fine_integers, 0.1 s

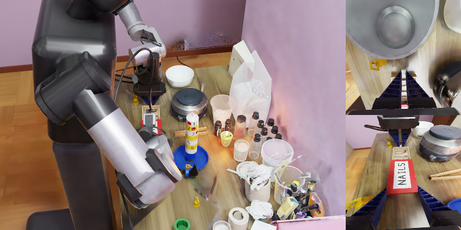R 181 85 15, 6 82 -57, 100 -8 0, 76. L 198 284 15, 2 20 -98, 100 -8 0, 12. Camera 104 -983 1110, 11 73 -67, 99 -14 0
18136,8500,1537,-17182,-15834,-8930,7589,19780,28421,1463,-22055,-20308,-2241,1186

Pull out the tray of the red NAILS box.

18136,8500,1537,-17182,-15834,-8930,3498,19802,29146,1462,-22000,-20319,-2276,0
